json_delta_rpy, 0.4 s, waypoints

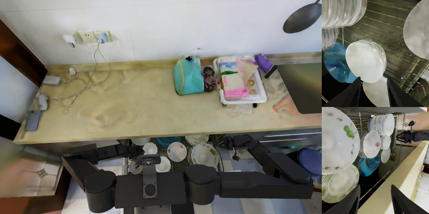R 215 -413 3, 4 78 -62, 4 62 78, 45. L 240 95 -180, 10 -46 -88, -21 86 -47, 39. Camera -11 -49 1021, 46 -2 -89, -7 -100 -1

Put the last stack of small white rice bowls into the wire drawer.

{"right": {"position": {"x": -0.2, "y": -0.1, "z": 0.0}, "rotation": {"roll": -0.1, "pitch": 0.0, "yaw": 0.0}, "grip": 0.46}, "left": {"position": {"x": -11.5, "y": -11.6, "z": 102.9}, "rotation": {"roll": -2.7, "pitch": -0.9, "yaw": -0.5}, "grip": 0.41}}
